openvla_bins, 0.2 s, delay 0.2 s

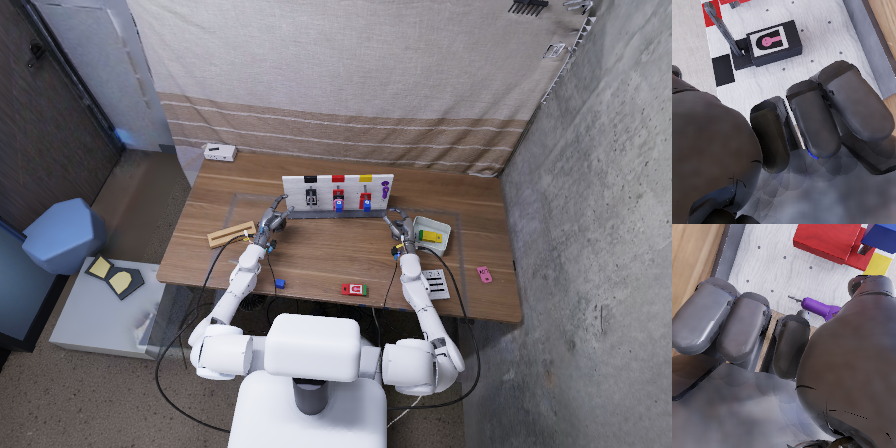R 206 -44 1498, -71 -64 29, -57 27 -78, 48, tips -25 -136 239, -24 -190 238, -4 -138 138, 19 -142 130, 32 -145 124. L -180 -73 1483, 91 -41 7, -28 -47 83, 94, tips -62 117 230, -64 226 227, -18 138 131, 4 142 127, 23 145 123. Camera 1394, 2 -54 -84

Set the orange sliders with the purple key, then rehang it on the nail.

128 121 126 116 154 130 112 128 128 128 128 128 128 128 128 128 128 128 128 128 128 128 128 128 128 128 128 128 255 128 128 128 128 128 128 128 128 128 128 128 128 128 128 128
